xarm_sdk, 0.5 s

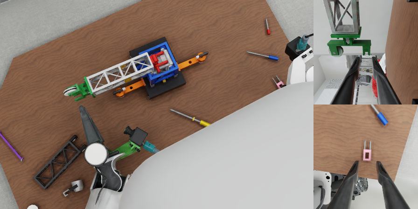R 188 -280 68, 33 6 -94, 14 -99 -1, 26. L 310 117 94, 100 -6 0, 0 1 -100, 19. Camera 151 45 817, 15 -8 -99, -45 -89 0
right.set_servo_cartesian([188.2, -280.3, 68.4, -179.3, -19.8, 7.9])
right.set_gripper_position(529)
left.set_servo_cartesian([310.3, 117.5, 94.3, -89.8, 0.6, -93.2])
left.set_gripper_position(383)

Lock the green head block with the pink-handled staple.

right.set_servo_cartesian([188.1, -279.6, 61.8, -179.5, -17.5, 7.4])
right.set_gripper_position(550)
left.set_servo_cartesian([310.4, 117.3, 94.3, -89.8, 0.6, -93.1])
left.set_gripper_position(375)
